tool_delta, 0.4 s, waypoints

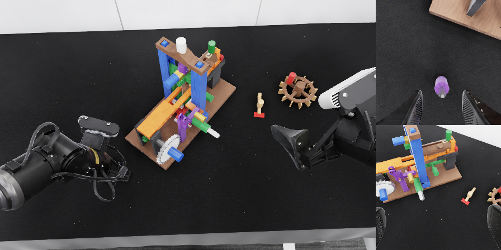R 167 409 229, -43 61 67, 85 1 53, 98. L -185 645 233, 7 97 24, 95 0 -30, 39. Camera 704, -2 88 47, 100 2 0

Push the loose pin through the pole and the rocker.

R500500500500500500501 L502500525500501499501
